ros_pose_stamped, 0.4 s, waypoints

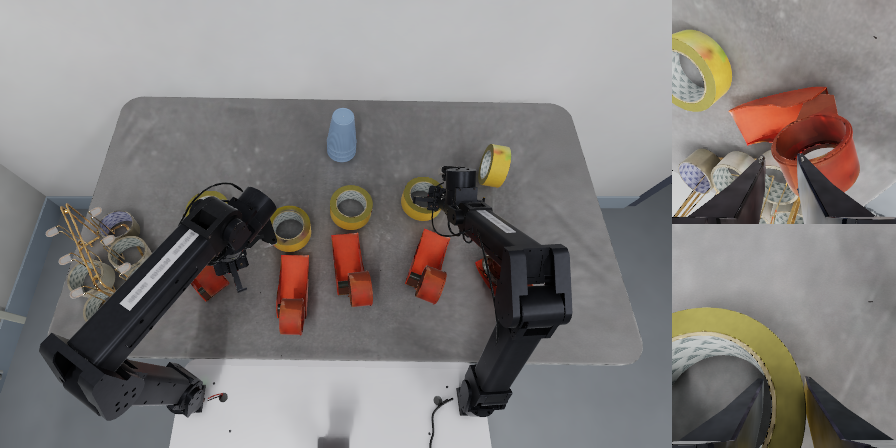R 492 -285 39, 64 -3 -77, -5 -100 0, 24. L 267 223 188, 21 32 -93, -89 -34 -31, 18. Camera 0 1 907, 42 -1 -91, 1 -100 1
right_pose: {position: {x: 0.4916, y: -0.2848, z: 0.0391}, orientation: {x: 0.940, y: -0.022, z: 0.340, w: 0.010}}
right_gripper: {position: 0.0236}
left_pose: {position: {x: 0.2669, y: 0.2233, z: 0.1879}, orientation: {x: -0.818, y: 0.541, z: 0.002, w: 0.193}}
left_gripper: {position: 0.0178}

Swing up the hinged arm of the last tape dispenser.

right_pose: {position: {x: 0.4935, y: -0.2857, z: 0.0359}, orientation: {x: 0.937, y: -0.021, z: 0.348, w: 0.012}}
right_gripper: {position: 0.0399}
left_pose: {position: {x: 0.2566, y: 0.1538, z: 0.1897}, orientation: {x: -0.822, y: 0.544, z: -0.088, w: 0.144}}
left_gripper: {position: 0.0228}
